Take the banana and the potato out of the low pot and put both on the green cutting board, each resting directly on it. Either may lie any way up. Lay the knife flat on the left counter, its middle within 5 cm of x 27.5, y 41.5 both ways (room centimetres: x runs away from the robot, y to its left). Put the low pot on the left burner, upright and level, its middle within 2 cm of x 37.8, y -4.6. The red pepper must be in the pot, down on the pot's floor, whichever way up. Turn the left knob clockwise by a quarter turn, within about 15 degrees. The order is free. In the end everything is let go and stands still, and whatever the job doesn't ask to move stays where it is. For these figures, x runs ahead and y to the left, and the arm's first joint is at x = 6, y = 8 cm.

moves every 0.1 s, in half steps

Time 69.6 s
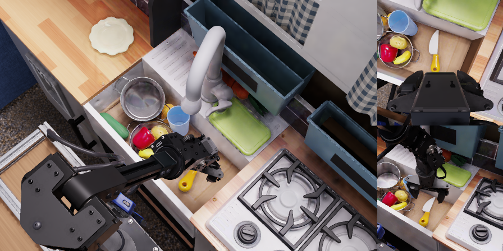C567 R503703317504598517412495547053

R508496492499484498469
R524486488498470494469
R526488483499470496481
R526488481499468496500
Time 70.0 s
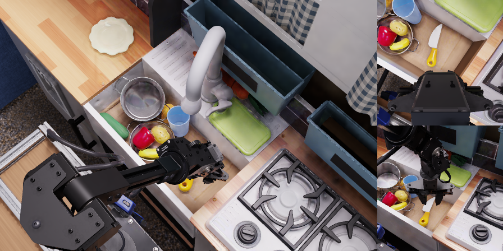C567 R504704314501599515403497525023

R528490480498466494500
R527494478497466495500
R525494479495468495500
R526492481497466495500
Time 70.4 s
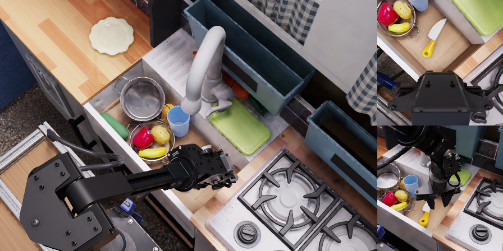C567 R507703310499599514400499499022

R528490480497464495500
R529490478497466495500
R529492478497466495500
R529492478497466495500
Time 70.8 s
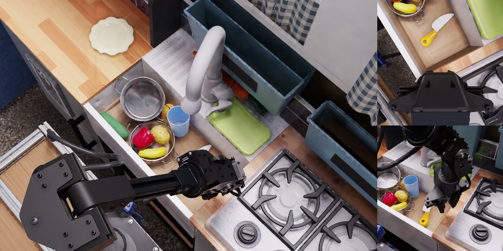C567 R511701306499599512404502472022

R527494478497466495500
R527496476497466495500
R527494476495466495500
R527494476495466495500
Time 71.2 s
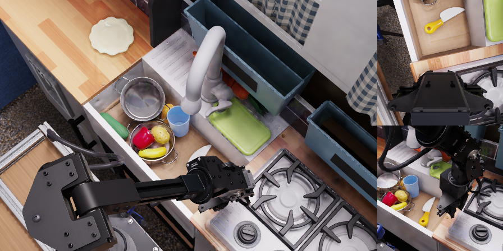C567 R514700301499600509415504447022

R527496476497464495500
R527496476495466495500
R526496474495466495500
R527496476497464495500
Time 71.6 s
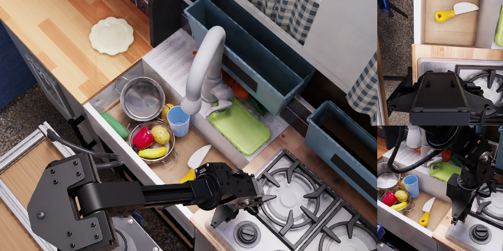C567 R517700297500600506433505426022

R526498474495466495500
R526498474495466497500
R526498474495466497500
R528496472495466495500
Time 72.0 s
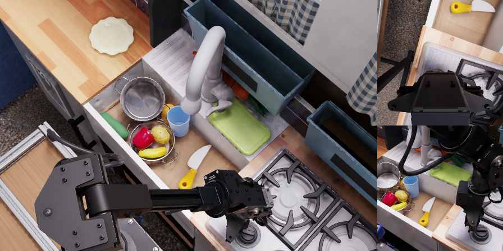C567 R520700292501600504455504411022

R527504476495470495500
R524510481497478495500
R523512486497482495500
R520506491498490494500
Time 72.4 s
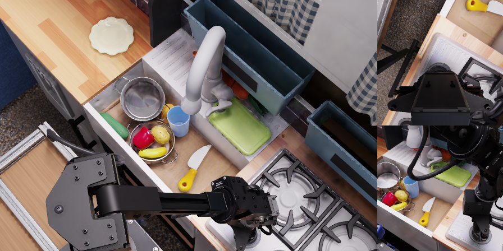C567 R522702289501600501470502405022

R513508495499496496500
R509510496
R505512495
R503514495498498501500
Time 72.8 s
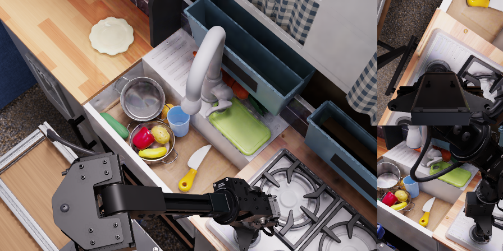C567 R523703289504600502471503404022

R505512497
R507506496498498501478
R507502496498498499478
R508500498499500498490
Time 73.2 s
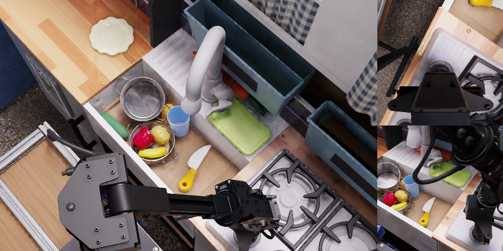C567 R523705288502600501470502405007

R508500498499500498493
R510500497499498498493
R506500498499498498493
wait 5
R500502500500546500493
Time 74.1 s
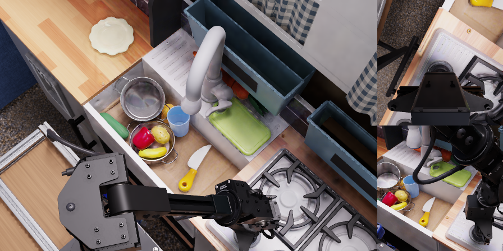C567 R523705288502600501464502407007

R500502500500590500493
R500502500500600500493
R499502498500600500493
R500502500500602500493
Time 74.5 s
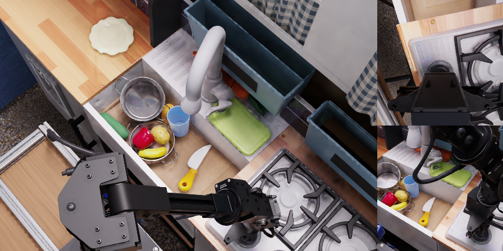C567 R524705289503600500410503456007

R500500500500602500493
R498502499501602502493
R498502499501602502493
R498502499501556502514
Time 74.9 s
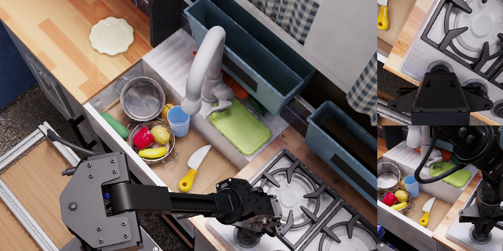C567 R525705289502600498404503527008

R498500499501512502513
R498500499501502502510
hold
hold
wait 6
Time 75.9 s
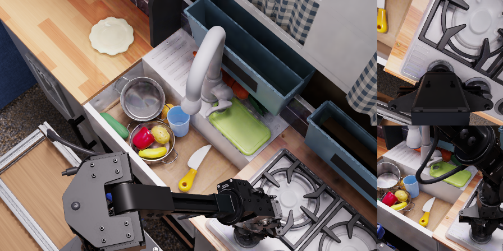C567 R525705288501600498404502530019

R490478511500500500521
R483458523500502500521
R468472535499502498512
R451496548499500496500
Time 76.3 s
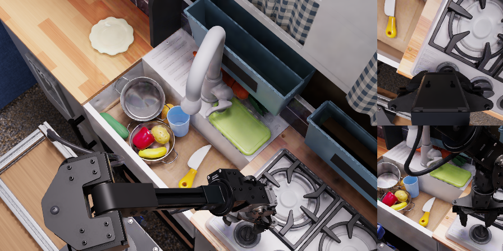C567 R521701293501600498406501533039

R450506546
R448512545496496499500
R448514547
R448516545498496501500
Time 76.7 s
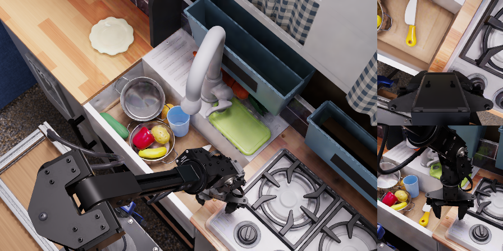C567 R510704302500600496406501534040

R453526541496496501500
R457538542494496502500
R457544540493496504500
R465554538493498506500
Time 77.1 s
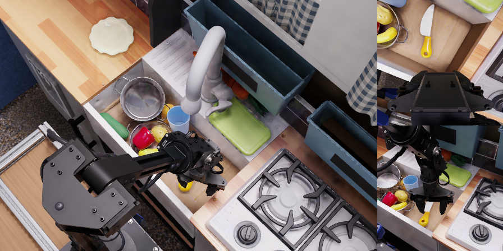C567 R503710312500600495407502536040

R475556538
R482548534
R488534524
R493528520
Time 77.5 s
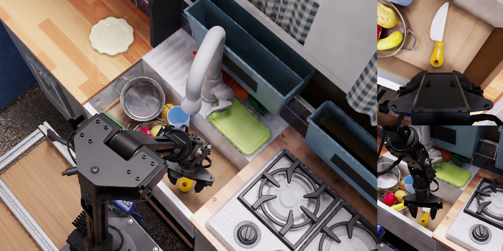C567 R499719316498600492406500535040

R497526519499500498500
R496526516
R496522516
R497518513
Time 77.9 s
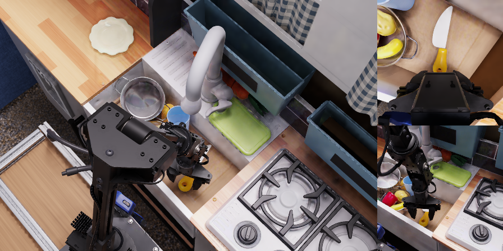C567 R498723318498600492407501537040

R499514511498498501500
R499510511
R502512506
R504514501500500500500
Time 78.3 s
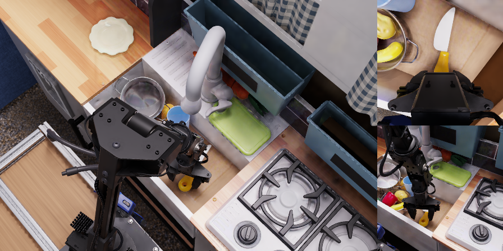C567 R497726319497600491407501537040

R504514499
R502508501
R503504503
R503502503
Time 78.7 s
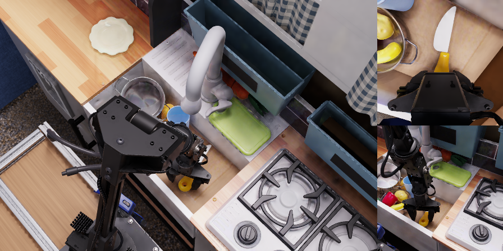C567 R497727319497600491407501537040

R503502503
R503502503
hold
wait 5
R502516499
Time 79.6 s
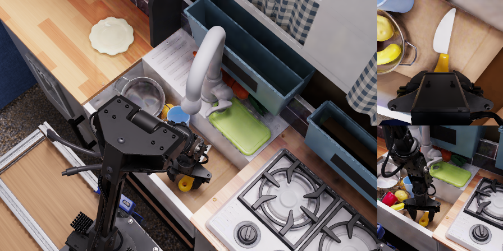C567 R498727320498600492407501536040

R501532498
R498530494
R499518496
R499508498500500500460
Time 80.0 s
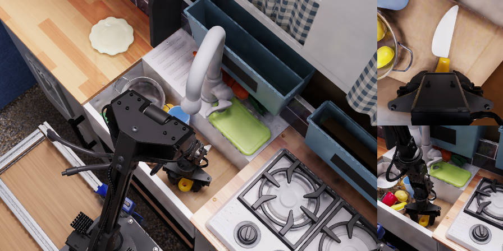C567 R498732319498600491406501535033

R499504498498500501460
R499500498498502501474
R499500498500502500474
R499500498500500500474
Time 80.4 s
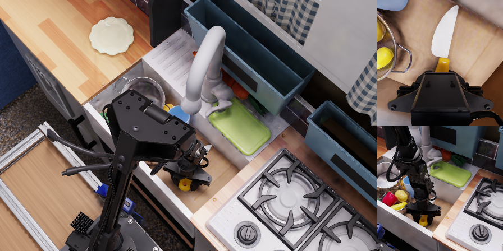C567 R498732319498600491407501536027

R494472493499502504490
R486446487499502511490
R479414499504502507490
R477394514508500500490
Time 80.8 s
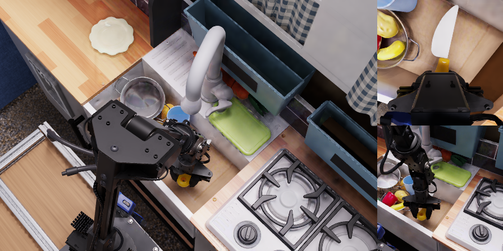C567 R497721319494599491406498535027

R475400515508500492490
R474412513507498488490
R483450505504496493490
R491484498
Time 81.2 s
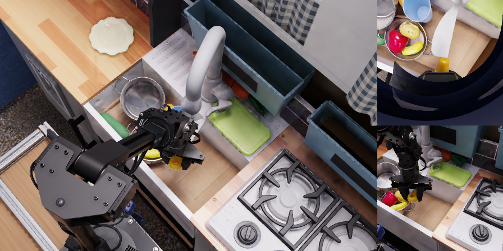C567 R494707322500600497407501536027

R494498493
R495498495
R495498495
R495498495
R495498497
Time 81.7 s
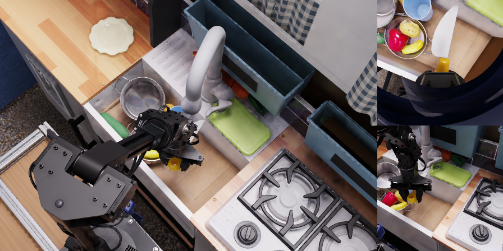C567 R494707322500600496407501536027

hold
hold
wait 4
R476496519500492500490
R453492535499482498490
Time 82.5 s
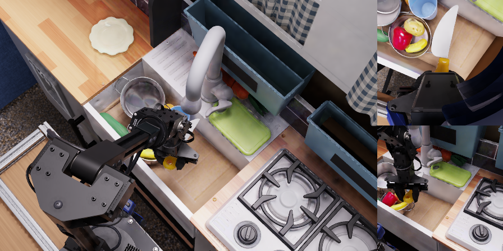C567 R490707323499600495405501532027

R466494528501484498490
R464498528500484500490
R451500535498480501490
R441500544496474501490
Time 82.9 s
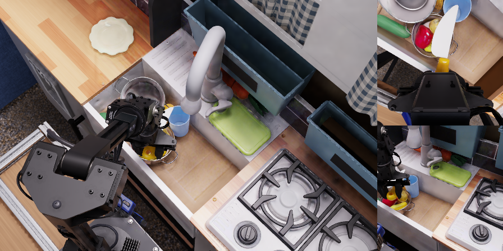C567 R480705328500600494402501519027

R443500550498474501490
R443502552498476501490
R445500552498476501490
R448502555498474501490
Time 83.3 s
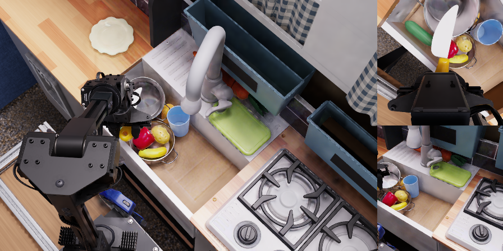C567 R468705338501600493400501502027

R449504557498474501490
R449504559500474500490
R454504560500474500490
R456504561498474501490
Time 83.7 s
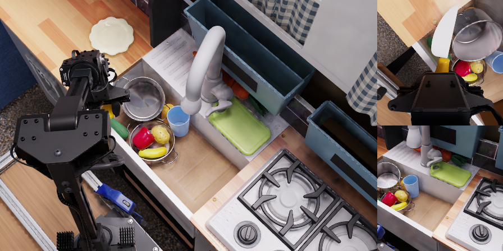C567 R459705349502600492401501485027

R457506563498476501490
R457508563498476501490
R461508558498478501490
R467506548500482500490
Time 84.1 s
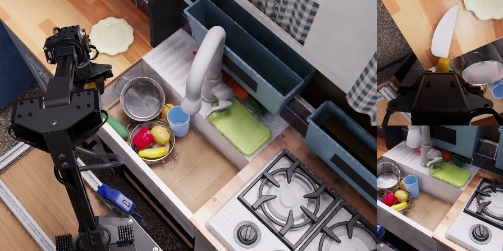C567 R450705360504600491405501470027

R475506540500486500490
R481514530500488500490
R488520524500490500490
R488520518498492501490
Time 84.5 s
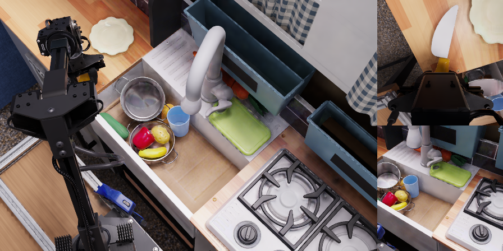C567 R447707365504600491407501463027

R490516517
R493514512500496500490
R496514507
R499518504
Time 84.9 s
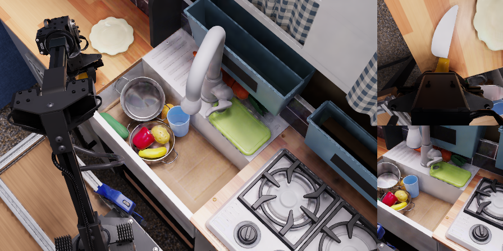C567 R446709366505599490408501462027

R499520504
R499518502
R499512504502498499514
R501508504502498499514
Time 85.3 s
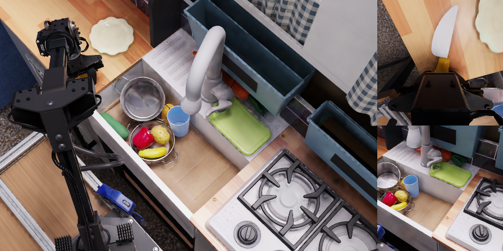C567 R446710366505599491408501461033

R499508504500498500511
R499506504
R499506502
R501506502
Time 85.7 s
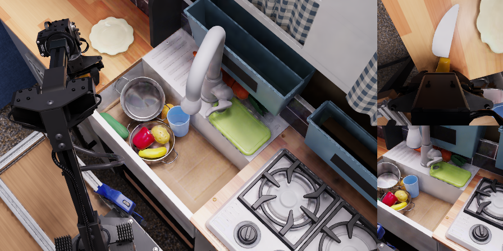C567 R446711366505599490408501461039

R501504502
hold
hold
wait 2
R502472506503502503500
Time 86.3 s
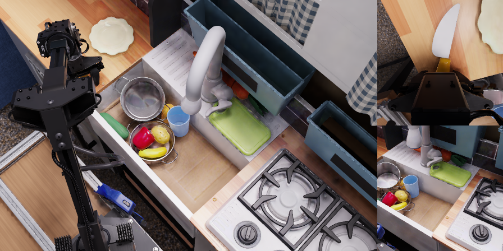C567 R446711366505599490408501460039

R504444509503506505500
R512442497501516504506
R519448485501522504505
R531474477503532505500
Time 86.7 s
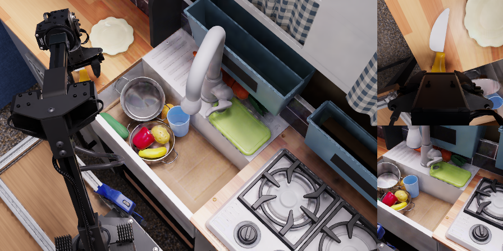C567 R448703366504600492406501467043

R539498473504538507500
R537510469500538508500
R537508468500540506500
R537508468500540506500
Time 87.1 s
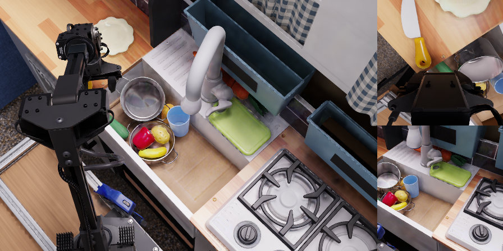C567 R456706360499600492400498492043

R537510468500538508500
R537510468500538508500
R537512468500540506500
R537514468502540506500
